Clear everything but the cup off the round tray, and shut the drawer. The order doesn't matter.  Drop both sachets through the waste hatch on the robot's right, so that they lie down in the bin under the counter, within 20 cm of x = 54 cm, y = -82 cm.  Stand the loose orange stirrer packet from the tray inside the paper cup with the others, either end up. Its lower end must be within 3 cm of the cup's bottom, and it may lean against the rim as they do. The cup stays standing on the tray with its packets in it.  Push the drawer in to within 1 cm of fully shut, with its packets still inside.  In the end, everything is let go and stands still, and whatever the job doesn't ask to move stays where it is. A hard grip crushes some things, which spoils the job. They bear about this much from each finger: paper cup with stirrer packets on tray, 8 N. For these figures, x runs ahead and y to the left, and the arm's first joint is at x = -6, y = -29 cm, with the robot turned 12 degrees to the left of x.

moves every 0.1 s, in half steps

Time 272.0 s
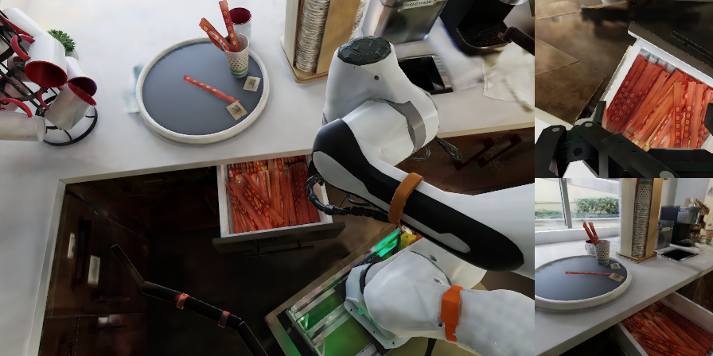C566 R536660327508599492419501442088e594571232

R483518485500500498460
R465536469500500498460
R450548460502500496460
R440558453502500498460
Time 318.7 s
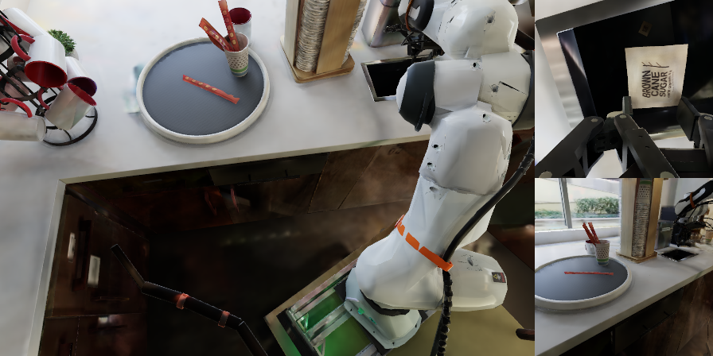C566 R628691450510599506401510511045e580599336

R524488542
R517488539
R517486535502500500490
R519486533
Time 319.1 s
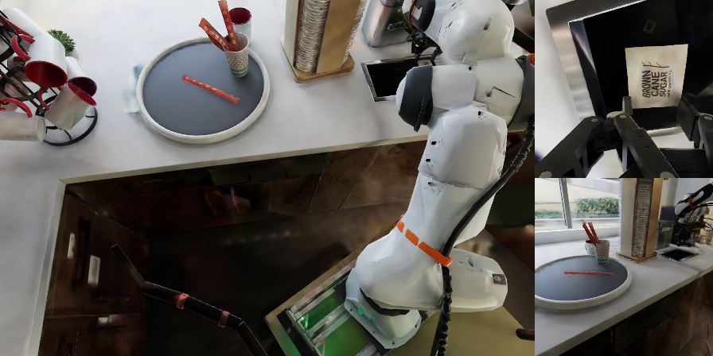C566 R632691453511599505401510512045e583603338

R517486531
R514486529
R514486529
R512486527502500502490
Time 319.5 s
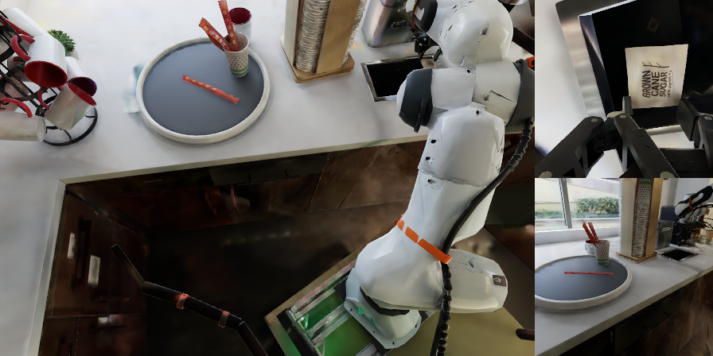C566 R635692454511599505401511513045e584606339

R506484526
R502484522
R496484520502498502525
R494484519502498502525
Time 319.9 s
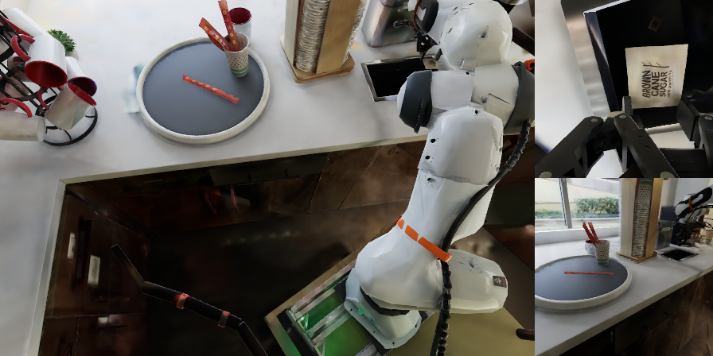C566 R637692455511599505401511513049e585608340

R492484519502498502524
R493484517502498502516
R495486516502498502508
R497490512
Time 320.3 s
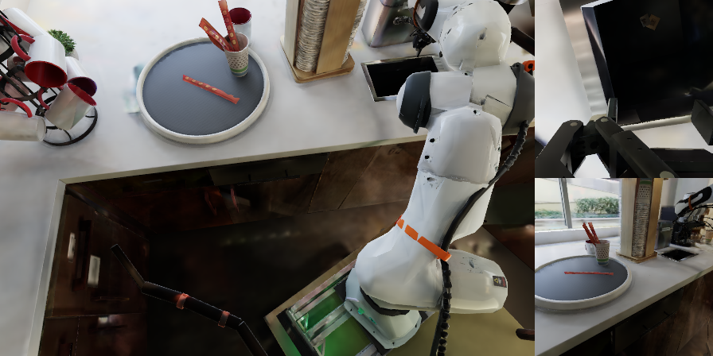C566 R636690456511599506401510513069e586609340

R501494508
hold
hold
hold
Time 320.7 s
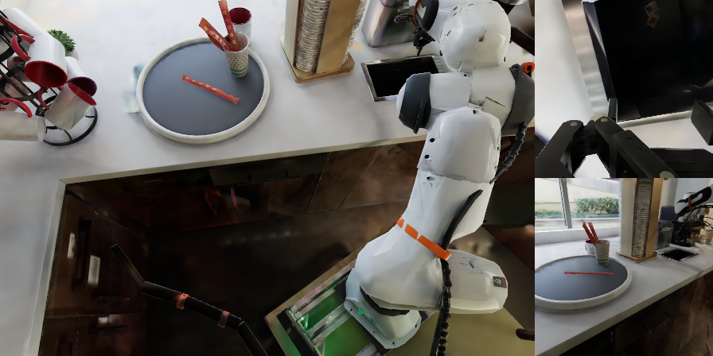C566 R636690457510599506401510512069e586611341

hold
hold
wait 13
R471498486502496500474
R442496477504492502474
